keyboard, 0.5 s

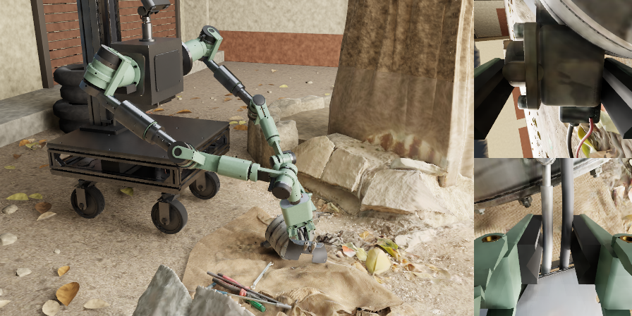R 230 828 1459, 23 90 37, 95 -28 11, 20. L 277 811 1588, 37 32 -87, -8 94 32, 58. Camera 962, 0 34 94, 100 0 0

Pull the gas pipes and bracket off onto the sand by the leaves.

R> d6 r8 s2 l1 x20 L> d1 x20
